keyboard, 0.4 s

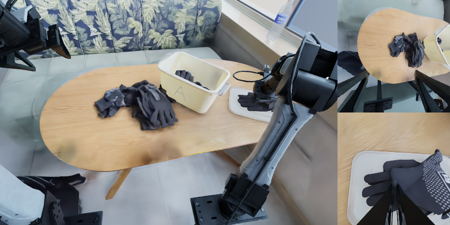R 458 500 589, 9 88 46, 98 1 -22, 9. L -298 262 403, 17 89 42, 92 -29 25, 97. Camera 544, 6 74 67, 100 -8 0

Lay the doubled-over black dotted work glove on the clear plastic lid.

R> x5
